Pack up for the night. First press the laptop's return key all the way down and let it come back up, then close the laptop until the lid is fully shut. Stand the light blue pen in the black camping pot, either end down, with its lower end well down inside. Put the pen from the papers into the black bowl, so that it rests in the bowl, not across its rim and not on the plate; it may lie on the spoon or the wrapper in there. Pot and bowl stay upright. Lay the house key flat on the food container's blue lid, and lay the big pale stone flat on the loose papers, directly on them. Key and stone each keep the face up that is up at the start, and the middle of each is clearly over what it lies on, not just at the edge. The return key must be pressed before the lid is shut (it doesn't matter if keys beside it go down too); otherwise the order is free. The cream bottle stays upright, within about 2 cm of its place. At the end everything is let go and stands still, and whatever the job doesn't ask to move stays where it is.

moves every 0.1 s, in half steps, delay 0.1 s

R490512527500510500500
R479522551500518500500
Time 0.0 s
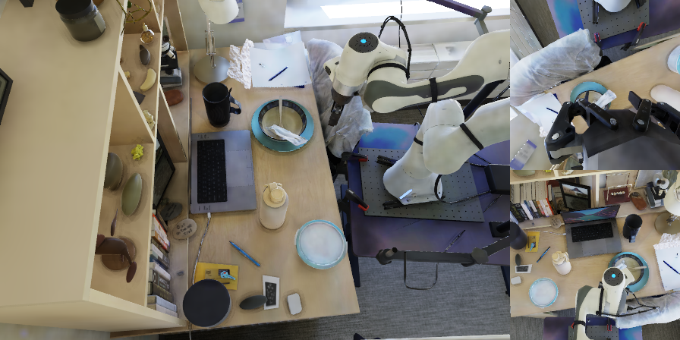C563 R575741428501600508468508406089e685646386

R478526560500520500500
R471530574500528500500
R465532584500536500500
R463528585502536500500
R462530591502542500500
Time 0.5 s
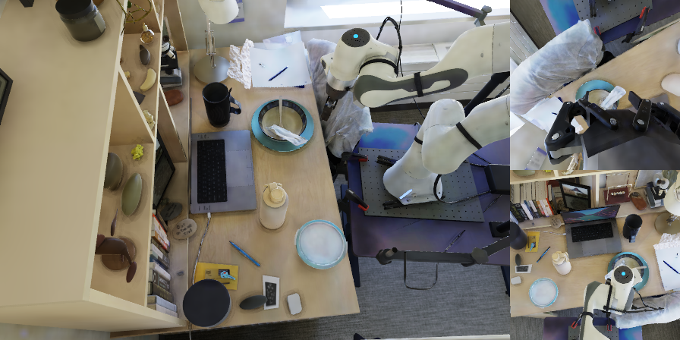C563 R572746437500600506454506411089e676642388

R460532593502546500500
R467526578502538498500
R465528580502542498493
R463530585502548500493
R468522566502538500495
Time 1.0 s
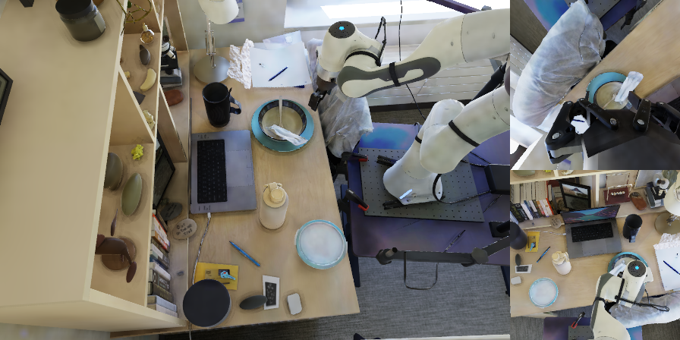C563 R567752450502600506434505425084e662639393

R468524570500540500492
R465526574500546502492
R461528583498552502484
R459532585498556502492
R457536585498558502485
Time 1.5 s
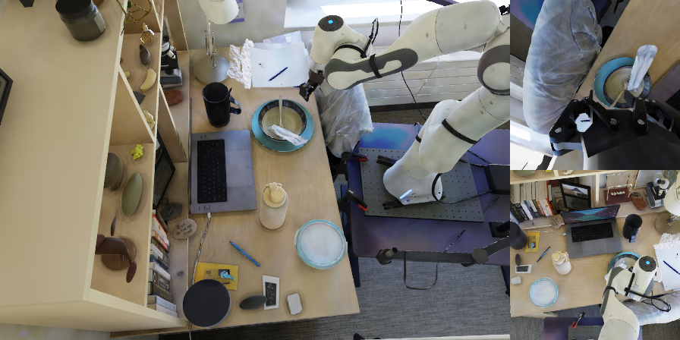C563 R562757463503600506416505446069e649638399

R455536585498560502492
R455536585498560504486
R455536585498560504492
R457536585498560504485
R457534585496560504491
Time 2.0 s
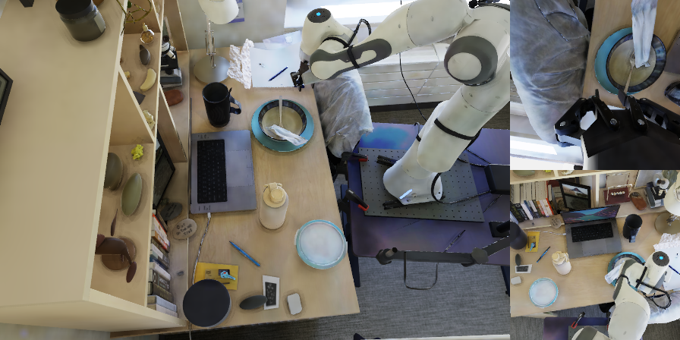C563 R557763477503600504402504478048e636641407

R457534587496560504493
R455536587498560502500
R456536589498560502500
R456538589498560502500
R454540591498560502500
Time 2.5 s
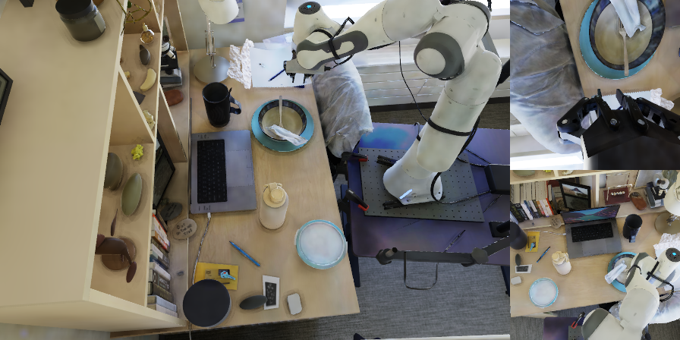C563 R551769492502600502401502514040e624646416

R456540595498560502500
R464528570498544502500
R464528570496542500500
R465528572496544500500
R468522562496538500500
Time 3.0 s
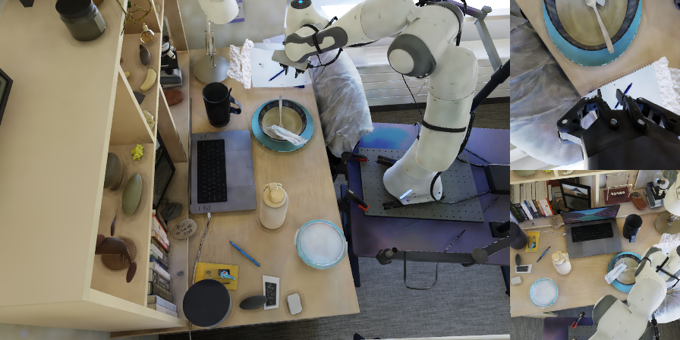C563 R546776506501600502410500543040e613654424

R468526568496538500500
R468528566494536500500
R470524562494534500500
R472522558496528500500
R475518550496524500500
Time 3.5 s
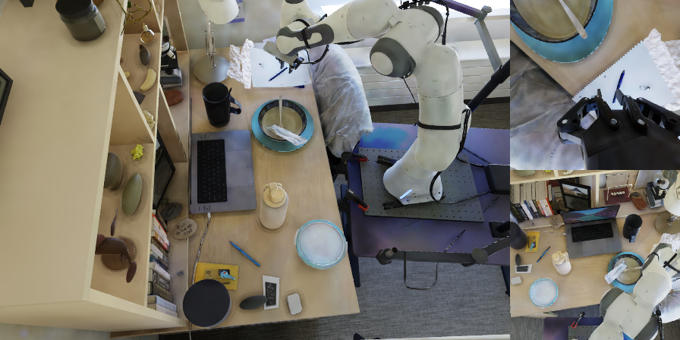C563 R541781517500600502421499561040e606662431

R476514540496520500500
R480510531496516500500
R485506523496514500500
R487504519494512500500
R489504517494512500500
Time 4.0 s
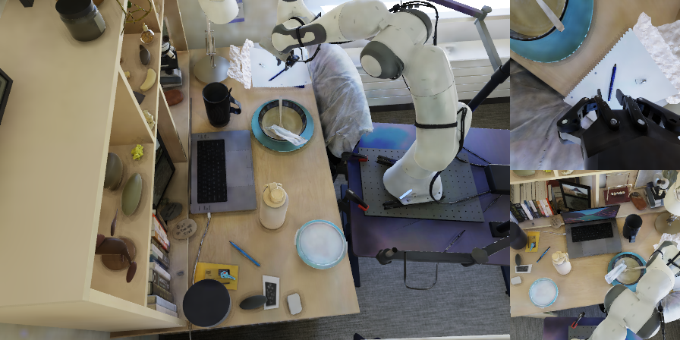C563 R538784524500600502426499568040e603668435

R489504519494510500500
R489504519496510500500
R489504517496510500500
R491502513496508500500
R492500506496508498500
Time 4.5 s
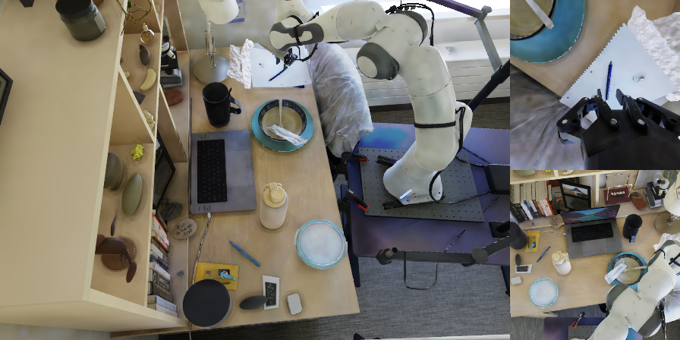C563 R537785527500600502429499570040e602671437

R496498502496506498500
R496496500496506500500
R498496500496506500500
R498496500496506500500
R498496500496506500500
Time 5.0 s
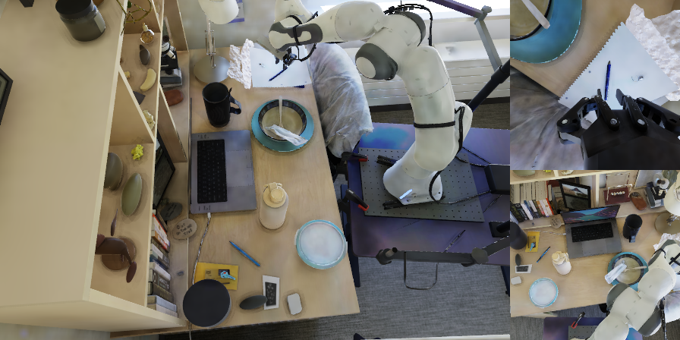C563 R537785527500600502429499571040e601672437

R498496500496504500500
R498496500496504500500
hold
hold
hold
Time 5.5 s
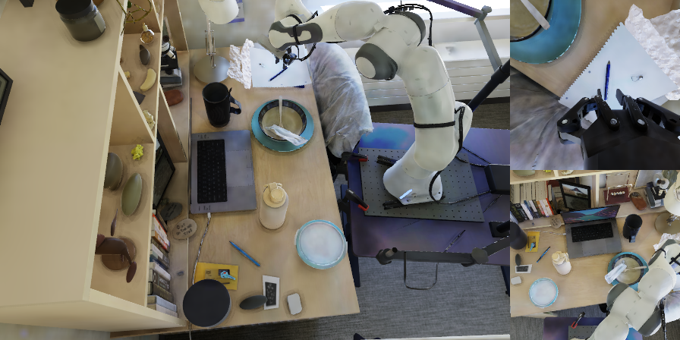C563 R537785527500600501430499571040e601672438

hold
hold
hold
hold
hold
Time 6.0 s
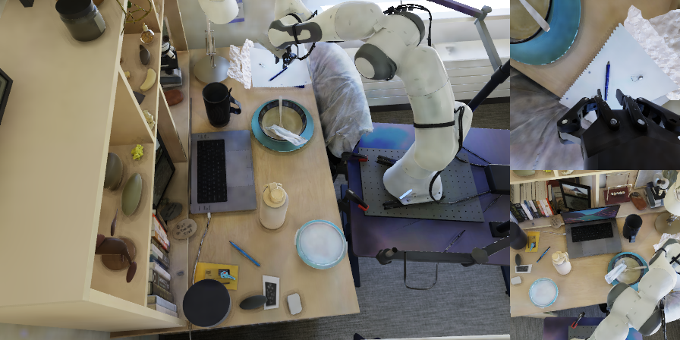C563 R536785527500600500431500572040e601673438

hold
R498522502500502500500
R496544504
R494544506
R493550510502502500500
R489546515
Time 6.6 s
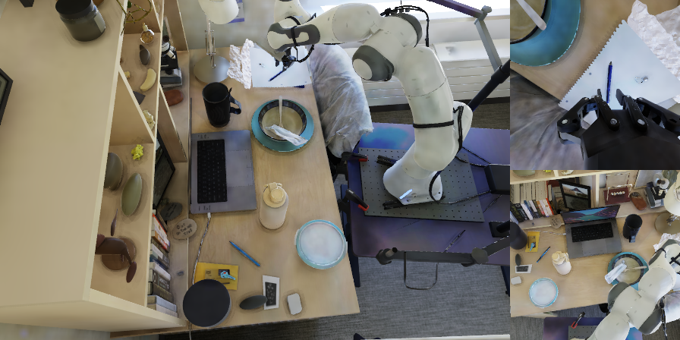C563 R537790527501600498431502573040e600675439

R487542515
R487536515504502504500
R489530513
R489526513
R491522511
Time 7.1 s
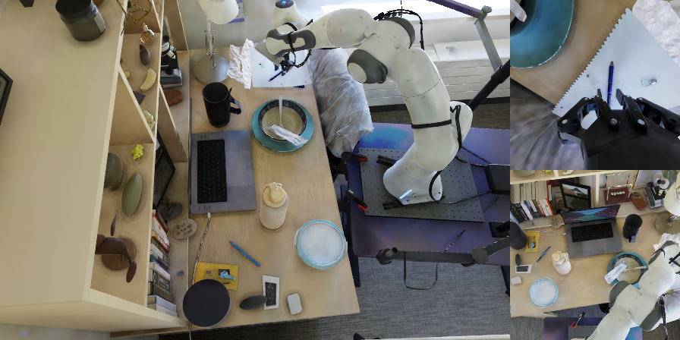C563 R536797528502600498432503574040e597680441

R491520509
R490520507
R490520507
R490516507
R490510507
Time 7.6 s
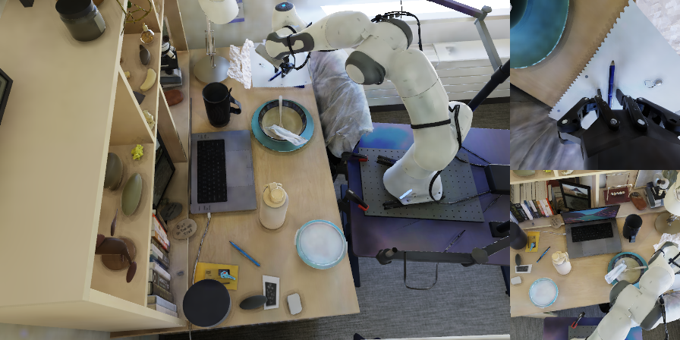C563 R537800528502600499433503574040e597681441

R488506507
R488504507
R492504503
R492504503
R492504501
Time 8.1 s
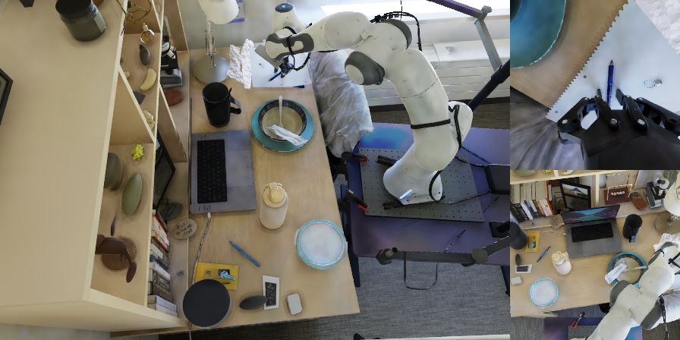C563 R536801529502600499433502574040e596682442

R492504501
R494504500
R494504500
R494504500
R494504500
R494504500
R496504500
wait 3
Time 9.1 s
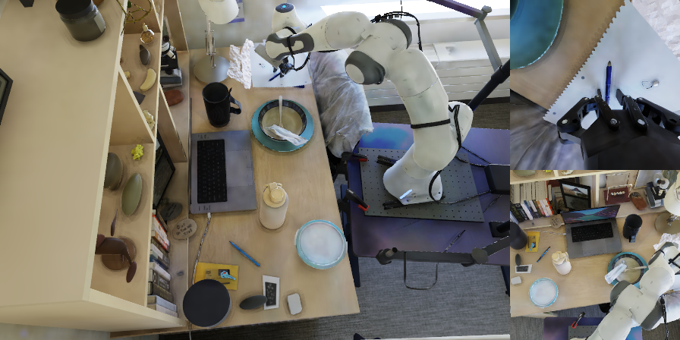C563 R535801529500600500433500574040e597682442

hold
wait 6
R502502498500500500460
R502502498500500500460
R502502498500500500463
R504504496498500498473
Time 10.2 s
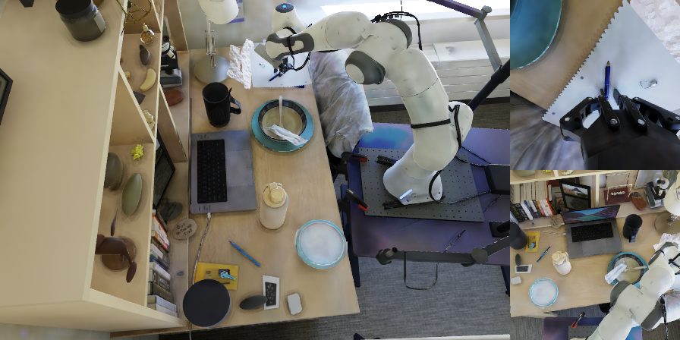C563 R535801529499600501433499574023e597682442

R504506496498500498482
R504506496498500498490
R504506496498500498490
R504506496498500498490
R504506496
R504506496
R504506496
R504506496
R504506496
R504506496
R504506496
R504506496
R504506496
R504506496
R504506496
R505482490498498498490
R505458484498496498490
R509434451498484498490
R513410421498472498490
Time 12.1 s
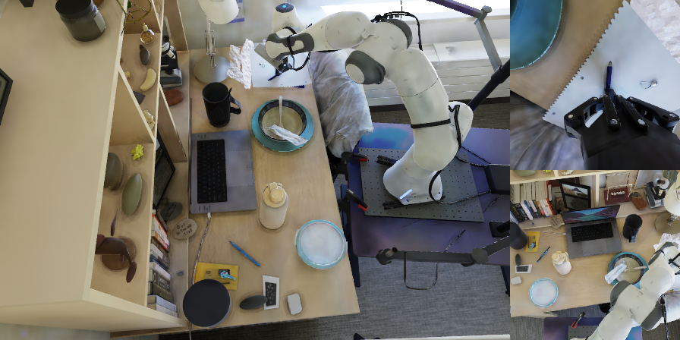C563 R535801529500600500432500574010e597681441

R517394397500458498490
R521384382502450500490
R527390384502448502490
R531402392502448502490
R531424422504460502490
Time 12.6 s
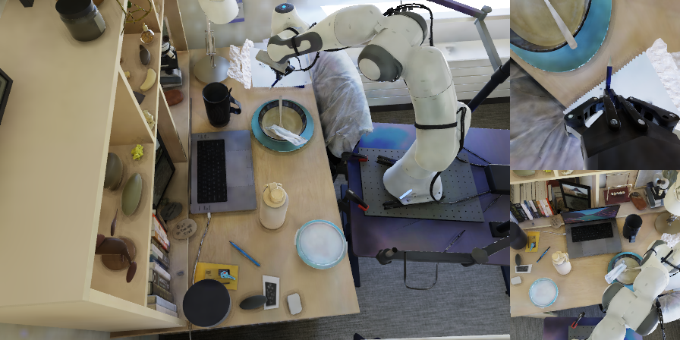C563 R535789511501600498416502555010e601668433

R529434428504460504490
R527440428506456504490
R523448444506464504490
R520448437506460504490
R520450431506456504490
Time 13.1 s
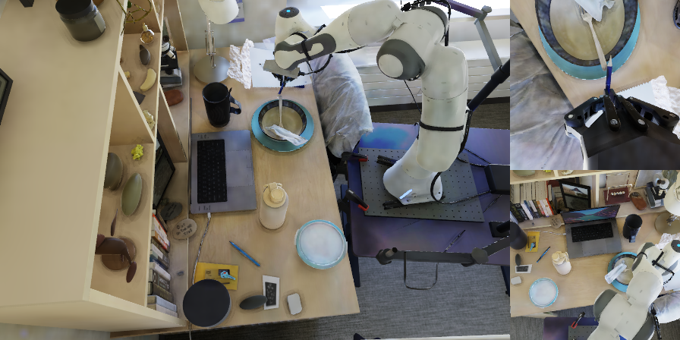C563 R538782497502600497406503533010e609657425

R519454447506464504490
R520458439506462506490
R522462430506458506490
R521466445506464506490
R520468435506464506490
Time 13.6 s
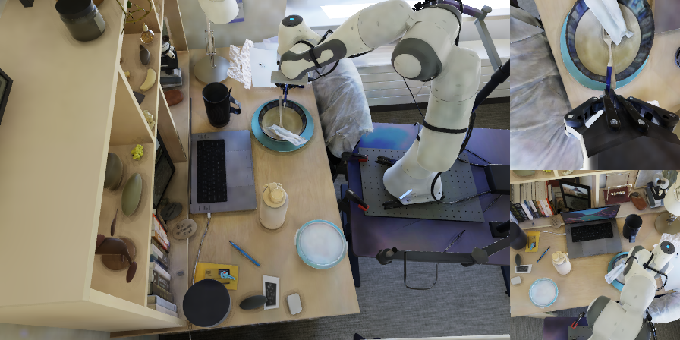C563 R540780484502600497401502511010e614651419

R522468430506460506490
R520468439504466506490
R520468437504466506490
R518466443506470506490
R517468451506472506490
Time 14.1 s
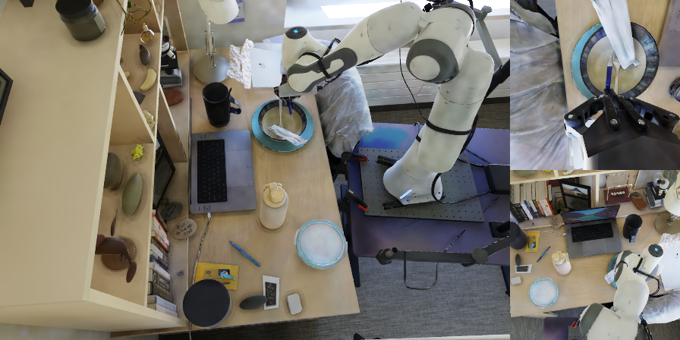C563 R542780470502600497400502490010e619647414

R513468457506478506490
R512470465506482506490
R510470473506484506490
R509470479506486506490
R505472490506488506490
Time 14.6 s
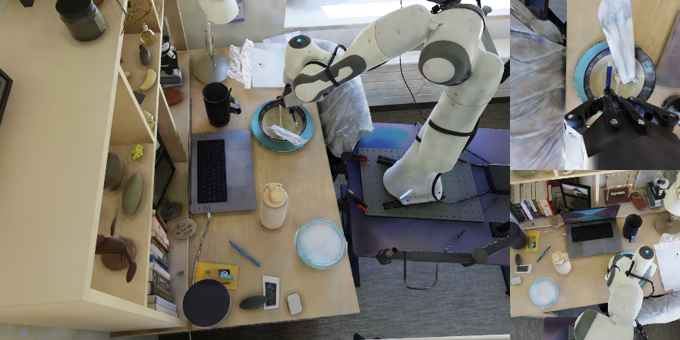C563 R544780460503600497402502479010e623645410

R504472494506490506490
R502472494504492506490
R501472492504492506490
R501472490504492506490
R500472494504492506490
